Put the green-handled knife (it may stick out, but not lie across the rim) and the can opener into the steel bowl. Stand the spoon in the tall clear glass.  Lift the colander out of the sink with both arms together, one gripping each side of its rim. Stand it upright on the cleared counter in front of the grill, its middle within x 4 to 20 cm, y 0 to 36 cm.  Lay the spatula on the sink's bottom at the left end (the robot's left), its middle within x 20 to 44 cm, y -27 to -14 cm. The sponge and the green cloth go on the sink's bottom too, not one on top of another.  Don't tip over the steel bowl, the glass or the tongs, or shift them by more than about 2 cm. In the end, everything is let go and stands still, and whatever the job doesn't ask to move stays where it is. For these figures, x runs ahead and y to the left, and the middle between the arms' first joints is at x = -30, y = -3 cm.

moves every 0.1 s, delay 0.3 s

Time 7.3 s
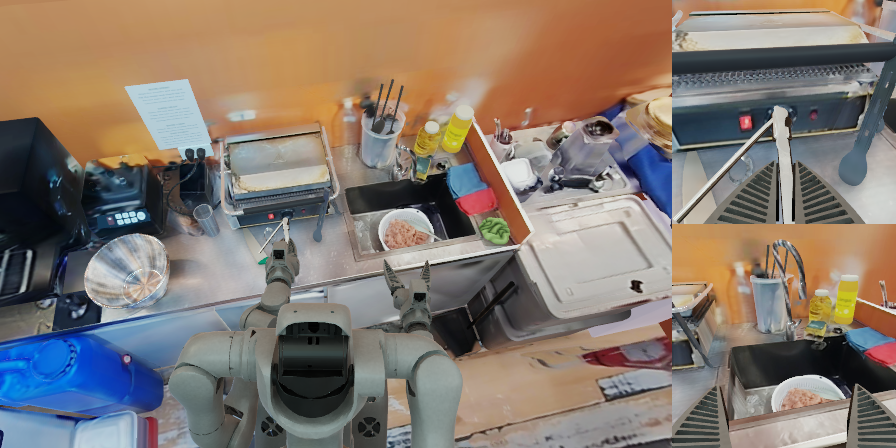C559 R564775375501535594600500499119e542727214 L466790400499552586600500500013e432768257

L484494483502502500490
L484495482501502500490
L478491480502503500490
L474490476503503500490
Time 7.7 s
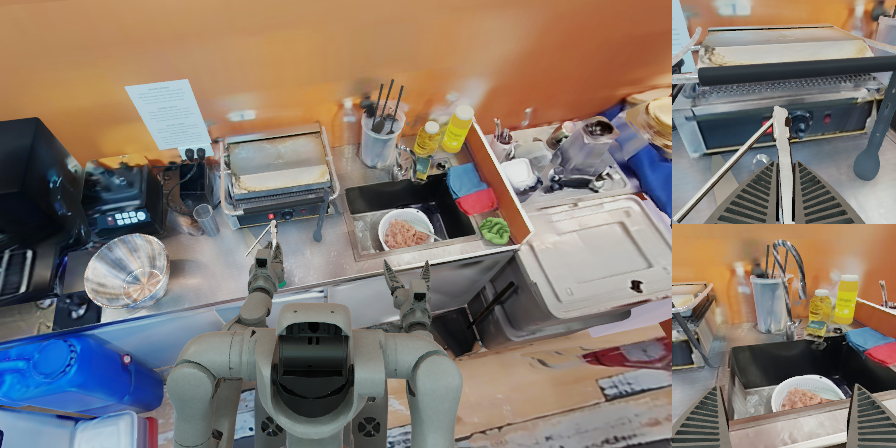C559 R564775375501535594600500499119e542727214 L457785394502548588600500497013e422759244

L485496481501503500490
L484496481500502500490
L477492481501502499490
L472491479502502499490e497450467
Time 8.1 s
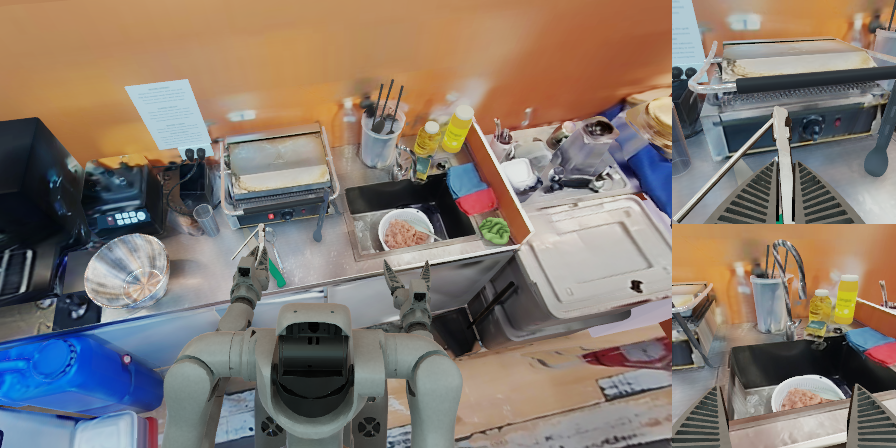C559 R564775375501535594600500499119e542727214 L448781387505544590600501494013e416745231

L481496484e498463478
L480498483499502500490
L473494483
L469493481499501499490
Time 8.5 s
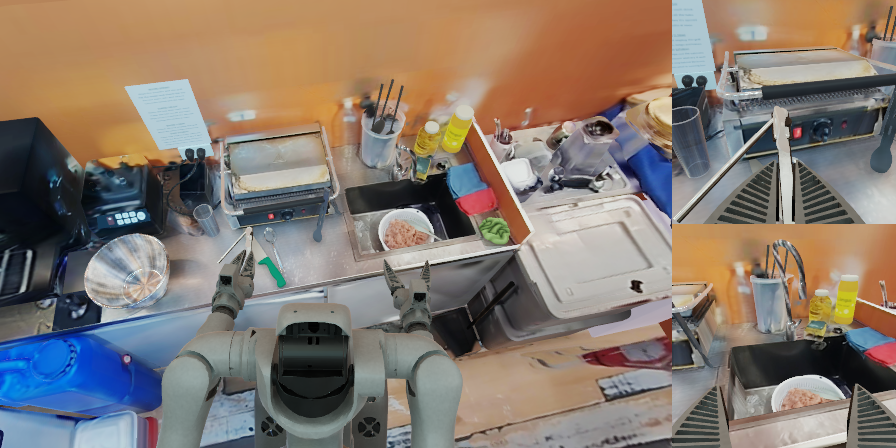C559 R564775375501535594600500499119e542727214 L438776381508541591600501491013e415731220

L479497486
L477497486500501499490
L472493484e502472491
L467493482499501499490e501470492
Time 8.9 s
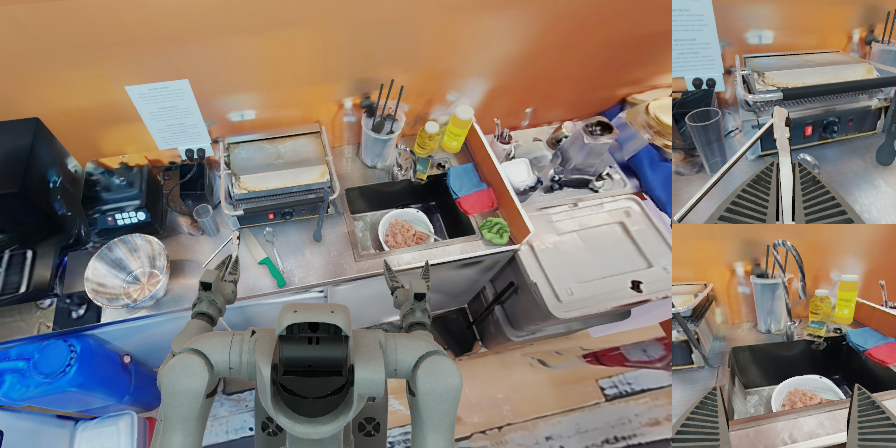C559 R564775375501535594600500499119e542727214 L429772376511541591599500488013e417719214

L478498486
L477498488
L471494486499501499490
L466493484498501499490
